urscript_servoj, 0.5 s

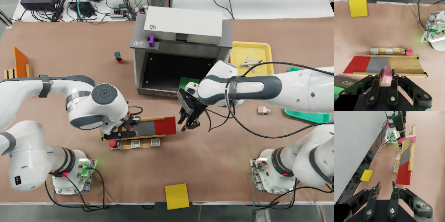R joints 49 -3 9 -142 60 133 -92, 151 -46 195, -46 45 -77, 88 35 -32, 37. L joints -75 -28 8 -159 6 131 103, 150 205 209, 0 -1 -100, -8 100 -1, 26. Camera -88 16 1042, 35 1 -94, 0 -100 -1
servoj([0.8590, -0.0582, 0.1572, -2.4818, 1.0452, 2.3187, -1.6106]) # right
rq_move(144) # right
servoj([-1.3088, -0.4926, 0.1470, -2.7745, 0.1112, 2.2930, 1.7958]) # left
rq_move(176) # left

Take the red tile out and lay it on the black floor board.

servoj([0.7622, 0.0547, 0.0489, -2.5730, 1.4941, 2.2002, -1.8832]) # right
servoj([-1.3119, -0.4715, 0.1499, -2.7906, 0.1065, 2.3195, 1.7958]) # left
rq_move(254) # left
